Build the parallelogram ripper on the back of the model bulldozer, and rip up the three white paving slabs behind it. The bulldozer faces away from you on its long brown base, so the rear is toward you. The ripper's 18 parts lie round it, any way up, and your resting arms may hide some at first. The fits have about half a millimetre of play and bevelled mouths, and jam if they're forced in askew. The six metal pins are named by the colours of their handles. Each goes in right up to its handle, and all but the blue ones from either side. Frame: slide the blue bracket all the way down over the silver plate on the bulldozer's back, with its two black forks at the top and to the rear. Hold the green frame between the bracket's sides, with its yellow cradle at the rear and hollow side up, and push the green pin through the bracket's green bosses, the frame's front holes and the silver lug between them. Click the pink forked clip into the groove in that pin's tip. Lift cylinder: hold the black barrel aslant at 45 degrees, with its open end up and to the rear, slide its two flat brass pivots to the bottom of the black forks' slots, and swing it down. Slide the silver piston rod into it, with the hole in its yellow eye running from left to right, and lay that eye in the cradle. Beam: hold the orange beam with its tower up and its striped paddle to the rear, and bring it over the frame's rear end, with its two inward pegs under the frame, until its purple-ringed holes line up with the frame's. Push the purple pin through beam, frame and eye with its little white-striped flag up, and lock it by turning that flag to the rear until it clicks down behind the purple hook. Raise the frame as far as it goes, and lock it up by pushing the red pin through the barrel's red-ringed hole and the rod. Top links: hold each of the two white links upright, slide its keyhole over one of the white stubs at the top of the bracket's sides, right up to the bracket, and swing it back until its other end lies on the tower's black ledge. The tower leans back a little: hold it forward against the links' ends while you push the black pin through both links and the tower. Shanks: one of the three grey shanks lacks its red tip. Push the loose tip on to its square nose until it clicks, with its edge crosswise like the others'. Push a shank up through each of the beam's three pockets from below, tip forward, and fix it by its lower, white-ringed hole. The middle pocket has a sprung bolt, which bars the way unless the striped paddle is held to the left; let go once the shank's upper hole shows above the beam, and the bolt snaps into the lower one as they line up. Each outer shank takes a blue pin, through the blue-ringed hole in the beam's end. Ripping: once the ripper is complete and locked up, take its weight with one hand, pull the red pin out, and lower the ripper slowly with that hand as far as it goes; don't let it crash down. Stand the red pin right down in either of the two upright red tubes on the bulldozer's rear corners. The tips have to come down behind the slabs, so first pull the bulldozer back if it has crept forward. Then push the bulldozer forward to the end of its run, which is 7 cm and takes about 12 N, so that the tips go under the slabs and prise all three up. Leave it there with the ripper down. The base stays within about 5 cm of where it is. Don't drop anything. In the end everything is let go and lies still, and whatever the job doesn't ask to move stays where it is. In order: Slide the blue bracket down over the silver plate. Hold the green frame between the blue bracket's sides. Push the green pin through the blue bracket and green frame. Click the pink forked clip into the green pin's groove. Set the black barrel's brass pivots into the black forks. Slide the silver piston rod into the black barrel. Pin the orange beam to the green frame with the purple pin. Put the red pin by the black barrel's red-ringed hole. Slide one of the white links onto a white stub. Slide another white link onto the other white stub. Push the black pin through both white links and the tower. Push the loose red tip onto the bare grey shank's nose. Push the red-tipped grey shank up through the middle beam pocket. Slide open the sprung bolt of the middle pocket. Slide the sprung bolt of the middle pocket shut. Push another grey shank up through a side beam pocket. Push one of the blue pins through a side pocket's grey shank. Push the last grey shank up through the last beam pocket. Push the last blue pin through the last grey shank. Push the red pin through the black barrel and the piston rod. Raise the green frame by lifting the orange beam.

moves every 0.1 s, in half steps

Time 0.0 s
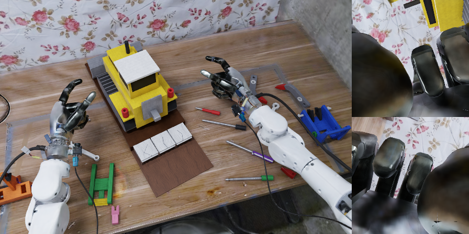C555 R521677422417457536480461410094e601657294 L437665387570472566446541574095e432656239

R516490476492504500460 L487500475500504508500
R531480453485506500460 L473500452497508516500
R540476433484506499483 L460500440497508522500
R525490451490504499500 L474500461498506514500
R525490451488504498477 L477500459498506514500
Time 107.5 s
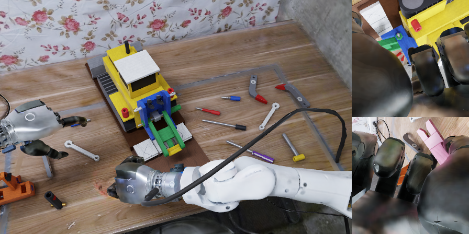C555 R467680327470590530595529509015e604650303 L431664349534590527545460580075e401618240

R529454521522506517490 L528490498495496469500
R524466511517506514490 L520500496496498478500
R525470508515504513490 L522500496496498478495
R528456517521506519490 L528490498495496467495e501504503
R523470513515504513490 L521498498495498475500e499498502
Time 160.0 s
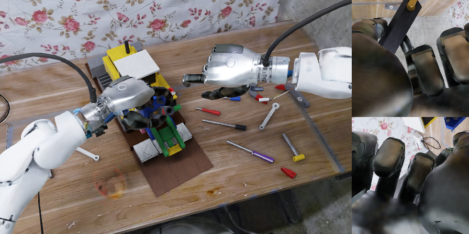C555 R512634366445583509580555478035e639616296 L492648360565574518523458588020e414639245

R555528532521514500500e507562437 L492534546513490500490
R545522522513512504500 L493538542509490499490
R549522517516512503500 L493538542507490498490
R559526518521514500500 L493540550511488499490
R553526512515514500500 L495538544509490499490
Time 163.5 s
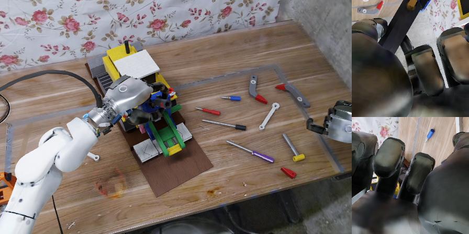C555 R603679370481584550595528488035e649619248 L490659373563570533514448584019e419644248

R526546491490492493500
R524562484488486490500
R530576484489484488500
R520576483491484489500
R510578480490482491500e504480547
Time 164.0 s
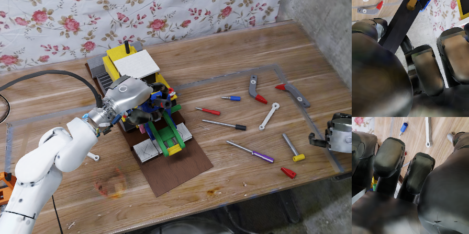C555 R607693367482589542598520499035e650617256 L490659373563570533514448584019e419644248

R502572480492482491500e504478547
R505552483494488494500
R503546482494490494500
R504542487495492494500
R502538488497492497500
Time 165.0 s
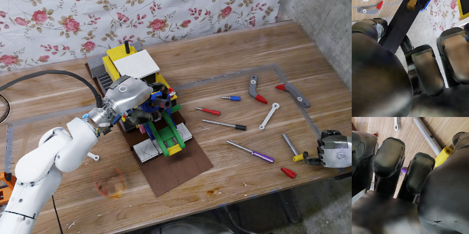C555 R607710362482592534598514514035e649613268 L490659373563570533514448584019e419644248

R502518494497498497500
R504518495497496497500
R503512497
R504506499
R503504499
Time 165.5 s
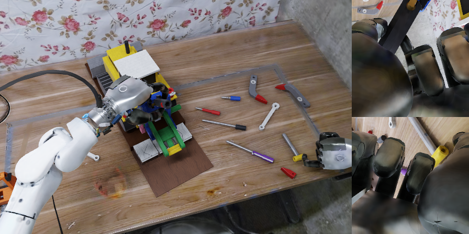C555 R607712361483593533598513515035e649614270 L490659373563570533514448584019e419644248

R503504499
R503504499
R504504499
R504502499
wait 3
R480502519
R459502538
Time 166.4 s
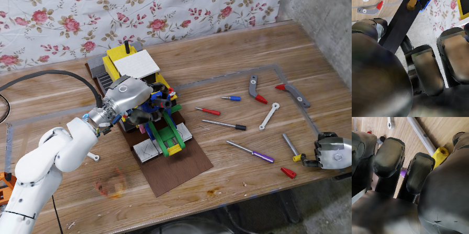C555 R606713363483593532598512515035e648614271 L490659373563570533514448584019e419644248

R447500549
R450498547
R460496536
R470502530
R478512525500502500500e488530511
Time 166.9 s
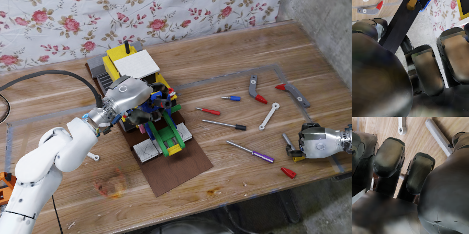C555 R597714371484593532598512515035e646617279 L490659373563570533514448584019e419644248

R486514519e490530505
R487510515
R492510512
R495514509
R496514507
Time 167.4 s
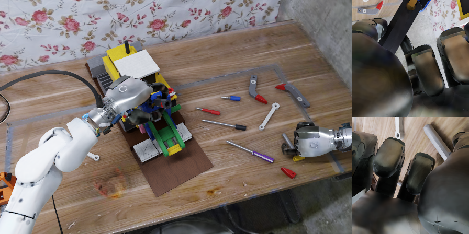C555 R595717374484593532598512514035e644621280 L490659373563570533514448584019e419644248

R496512501500500500485
R497512497500500500485
R497510497500500500491
R496506499
R498504499499500502484
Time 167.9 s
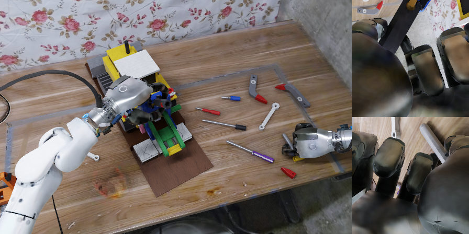C555 R595719374484593532598512515013e643623280 L490659373563570533514448584019e419644248

R498502499499500502485
R498502499500500500493
R498502499500500500493
R498502499500500500493
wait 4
R501476498
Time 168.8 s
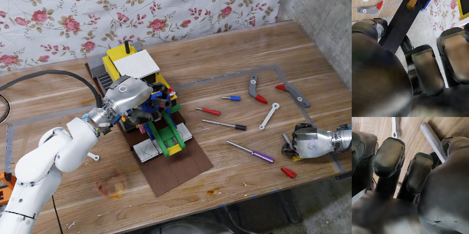C555 R595719374484593532598512514010e643622280 L490659373563570533514448584019e419644248

R501450498
R501432503
R501432503
R503460499
R501484498
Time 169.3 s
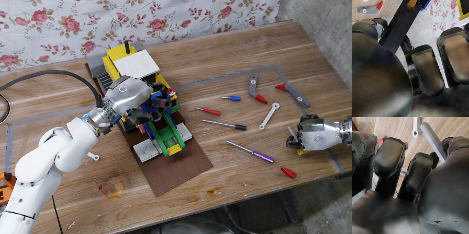C555 R595707374484593532598512515010e646615279 L490659373563570533514448584019e419644248

hold
R499494502
R499494504
R499494504
R499496504
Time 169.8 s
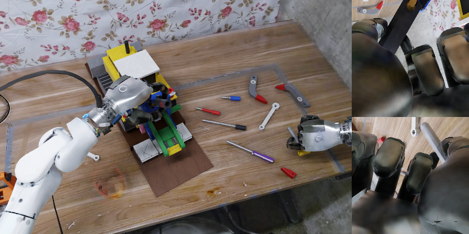C555 R595707373484593532598512515010e646615279 L490659373563570533514448584019e419644248

R499496504
hold
hold
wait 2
R473490492
R446480485502498501493
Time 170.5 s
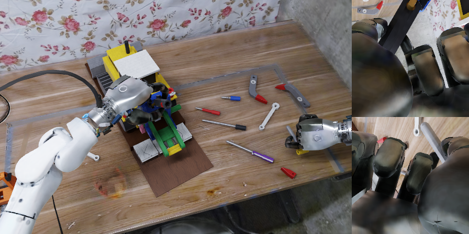C555 R592706373484593532598512514010e647615278 L490659373563570533514448584019e419644248

R427474480503494503493
R455486484e500516485
R456486486e498520485
R440476490501498503493
R424466487505494504493
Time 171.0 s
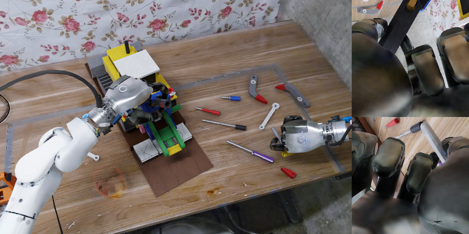C555 R578701369482593533598513518010e647616276 L490659373563570533514448584019e419644248

R454478492
R455482488
R443480487502498501493e495522494
R426472481504494501493e493526496
R450478493
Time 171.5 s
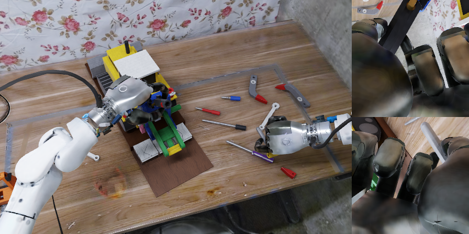C555 R565696366481592534597513521010e646619275 L490659373563570533514448584019e419644248

R450478491
R443478487501498503493
R426472481501494503493
R455482490e490520505
R455480490504496501493e490524505
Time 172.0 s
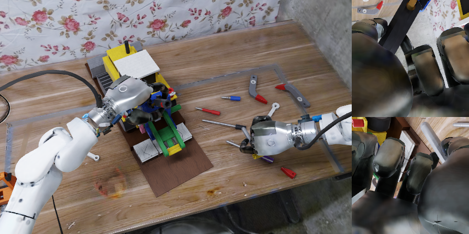C555 R553692363480592534596513523010e645621277 L490659373563570533514448584019e419644248

R440476490503496503493
R424470483503494503493
R452480492
R453478490
R443478489502496501493
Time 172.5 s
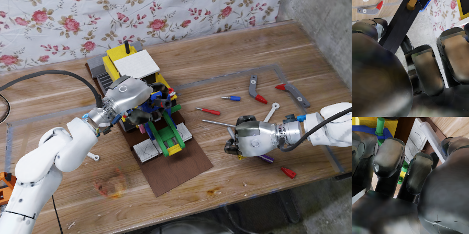C555 R540687360478591535596514525010e643624281 L490659373563570533514448584019e419644248

R426470483503494503493
R452478492e485522514
R450478491504496501493e483524516
R440476490504496501493
R425468485503494503493
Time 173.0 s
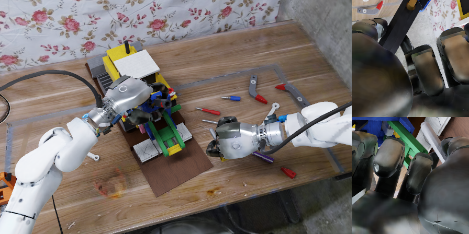C555 R526683356476591535595514529010e638629286 L490659373563570533514448584019e419644248

R450476491
R450476491
R440476490503498503493
R428470484503494503493
R449476490503496503493
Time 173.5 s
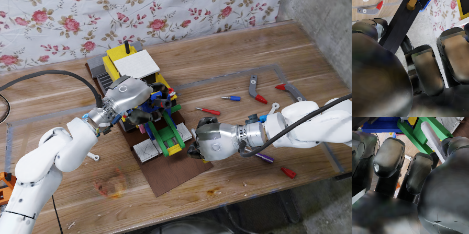C555 R514678353475590536594514531010e632634293 L490659373563570533514448584019e419644248

R458476493
R463482493502498501493
R461482490501496503493
R468484494
R474488496
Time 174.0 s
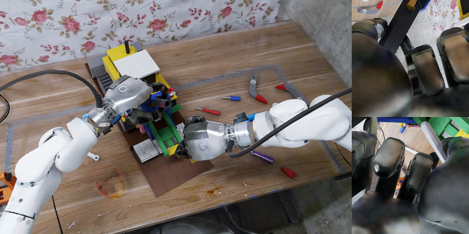C555 R506675352473589536593515533010e627637297 L490659373563570533514448584019e419644248

R478490495502498501493e490500514
R480490496e492498512
R484492497
R484492497
R482492497
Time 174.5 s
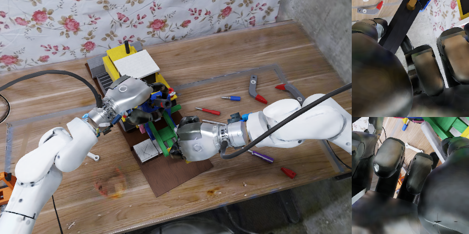C555 R502674351473589537593514533010e625637299 L490659373563570533514448584019e419644248

R487494496
R492496498
R496498499
hold
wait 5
L497504503501500504490
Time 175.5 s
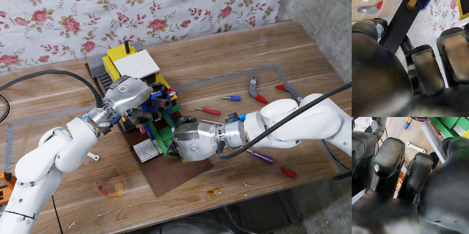C555 R501673351473589537593515534010e624638300 L490659373562571533514448584019e419644248

L494508506502498507490
L494506505
hold
hold
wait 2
L499506502
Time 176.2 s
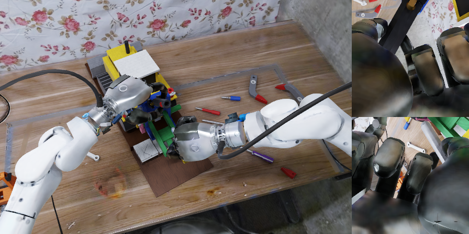C555 R501673351473589537593515534010e624638300 L489660374560572534514448584019e419644249

L499510504
L496512507
L495512509
L493514510
L493514508
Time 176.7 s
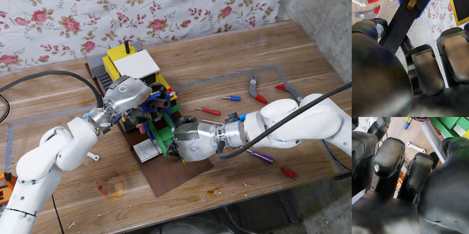C555 R501673351473589537593515534010e624638300 L489661375561572534514447584019e420644250

L493512508
L493514508
L493514508
L493514508
L494510506
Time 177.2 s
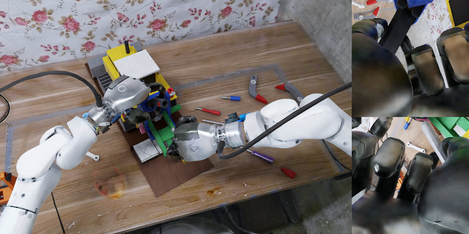C555 R501673351473589537593515534010e624638300 L488663377561571535514447584019e420644251

L495508503
L497506501
L497506501
L497506501
L497506501
L497506501
L497504501
L498504499
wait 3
L500500500
hold
L502498501
hold
hold
